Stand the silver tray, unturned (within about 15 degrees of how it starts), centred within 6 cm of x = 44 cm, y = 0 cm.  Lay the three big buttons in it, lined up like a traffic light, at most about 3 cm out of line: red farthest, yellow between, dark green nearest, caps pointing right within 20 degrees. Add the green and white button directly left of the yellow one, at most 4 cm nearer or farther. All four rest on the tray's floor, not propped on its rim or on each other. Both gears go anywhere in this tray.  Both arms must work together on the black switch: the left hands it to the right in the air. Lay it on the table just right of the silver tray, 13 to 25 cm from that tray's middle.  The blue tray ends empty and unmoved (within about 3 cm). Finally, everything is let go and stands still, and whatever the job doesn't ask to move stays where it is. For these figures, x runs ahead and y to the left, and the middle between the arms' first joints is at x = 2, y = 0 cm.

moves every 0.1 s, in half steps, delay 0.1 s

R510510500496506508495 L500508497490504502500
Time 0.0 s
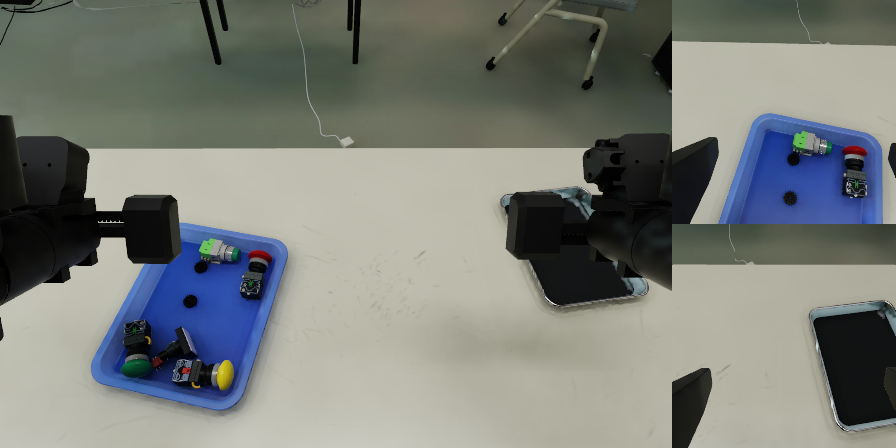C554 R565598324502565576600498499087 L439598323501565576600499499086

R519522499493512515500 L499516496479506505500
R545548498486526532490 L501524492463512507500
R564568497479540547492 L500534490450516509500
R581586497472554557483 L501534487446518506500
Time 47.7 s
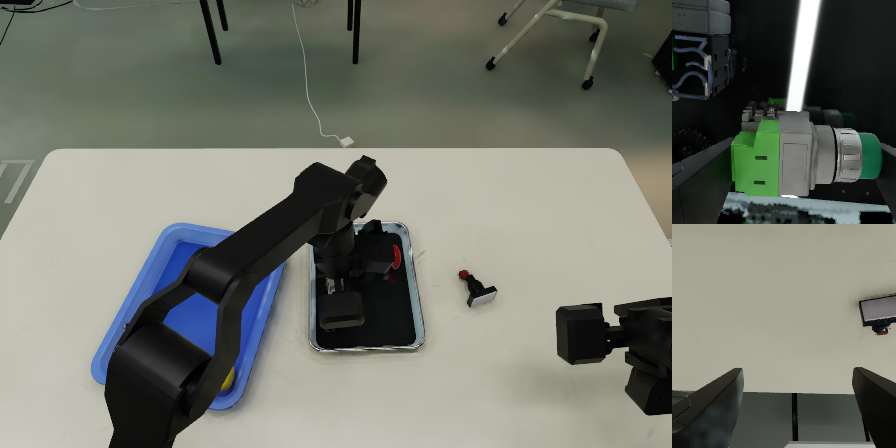C554 R585635310495578562400500491055 L500662331506600501510500400067

hold
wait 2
L500484500
L497470500
L487438495
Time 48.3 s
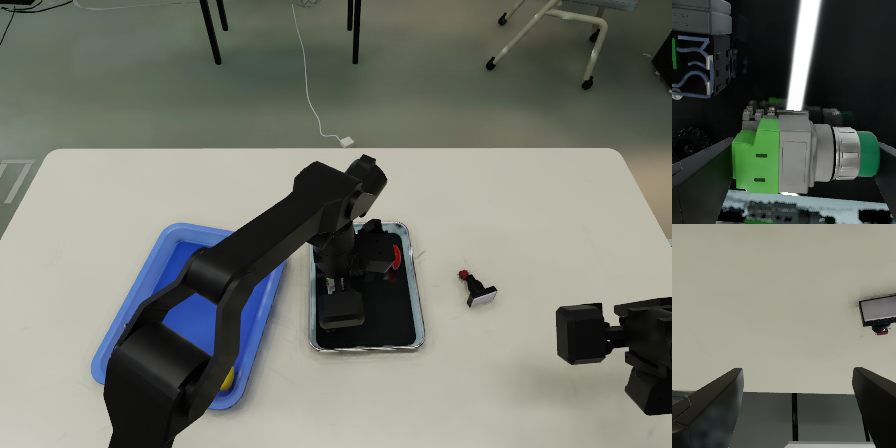C554 R585635310495578562400500491055 L500660331506600501510501400067

L479410491
L439430465500504500494
L404468440499508498494
L386496431499510498490
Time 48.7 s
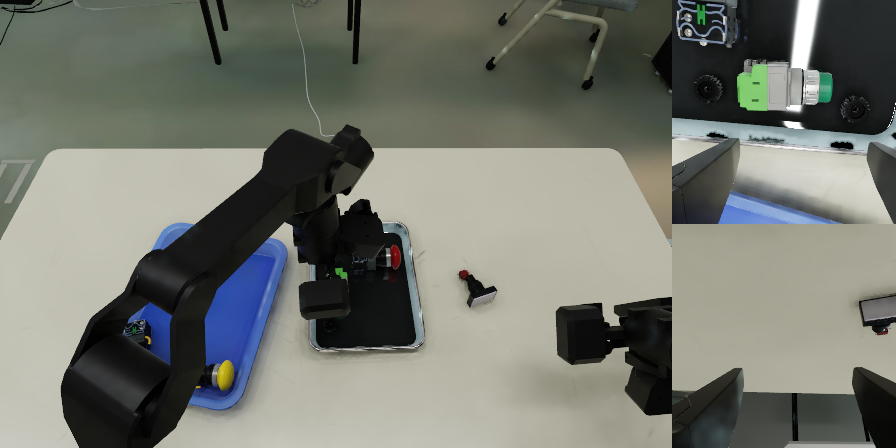C554 R585635310495578562400500491055 L492646326506600501509500400061

L387496430500510497500
L387494430500510497489
L386496429500510500500
L388496432500510500491
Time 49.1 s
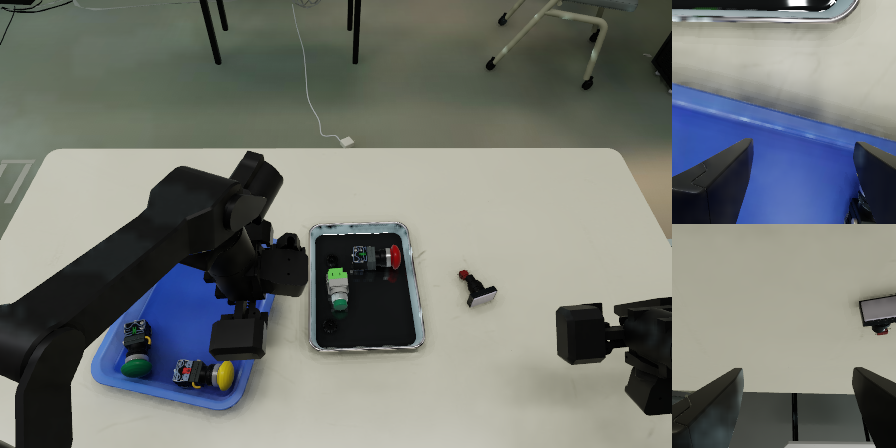C554 R585635310495578562400500491055 L469645312508600500502500400047

L394496433499510498500
L413494446499508498493
L429496455
L453496472502504499500
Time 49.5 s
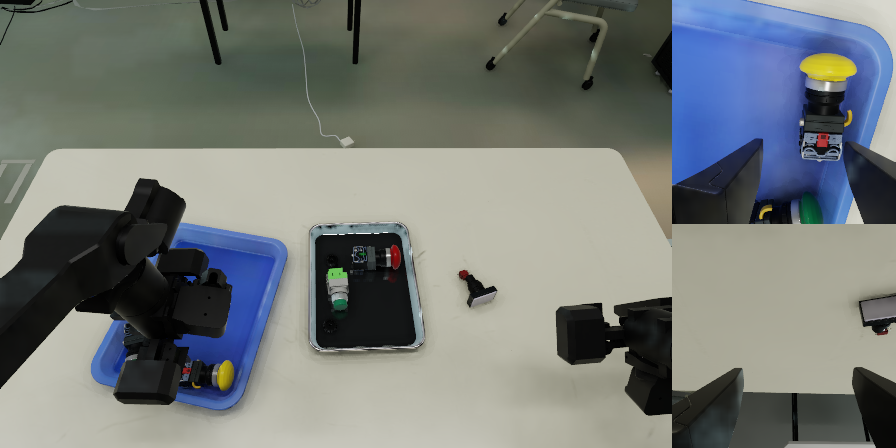C554 R585635310495578562400500491055 L449643300509600499496500400038

L470498482
L489500491
L498502497
L502500499
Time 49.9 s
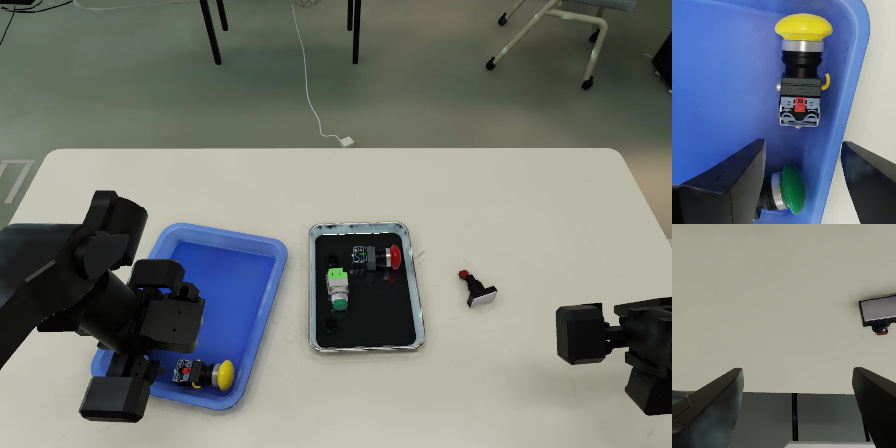C554 R585635310495578562400500491055 L444643297510600500495500400038

hold
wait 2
L500512500
L501522502
L503546500498502501500
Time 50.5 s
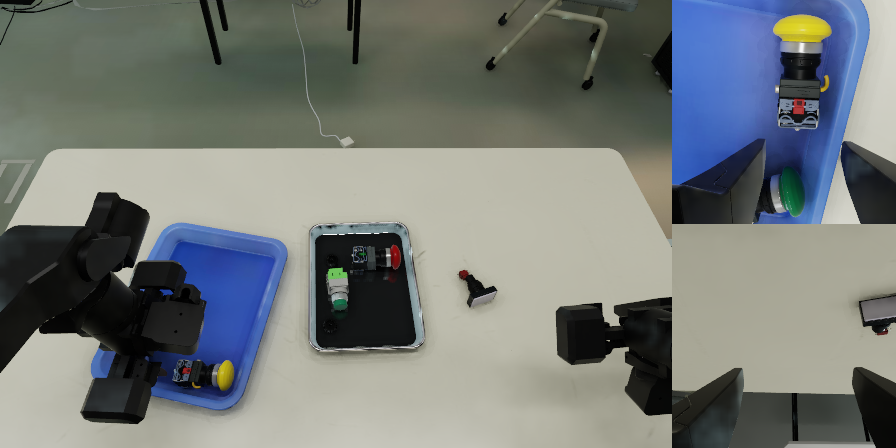C554 R585635310495578562400500491055 L444644297510600500495500400038

L506564501
L507562500
L506550501
L504534502
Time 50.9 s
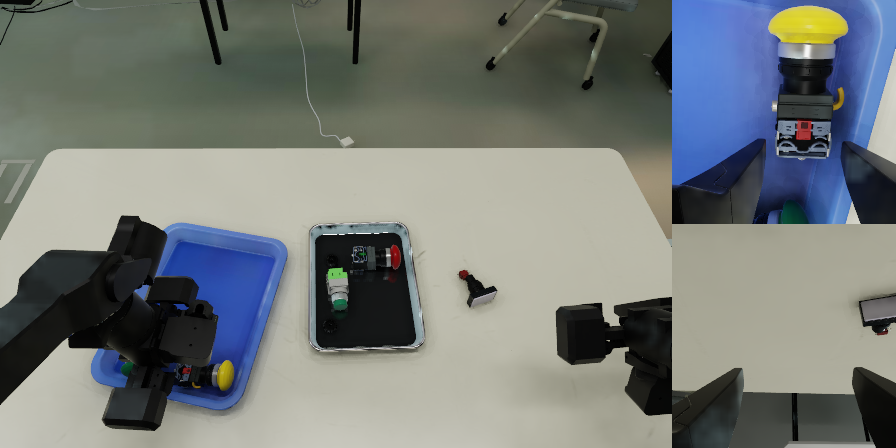C554 R585635310495578562400500491055 L445656297509600499494500400038

L502524499
L501510502
L499504498
hold
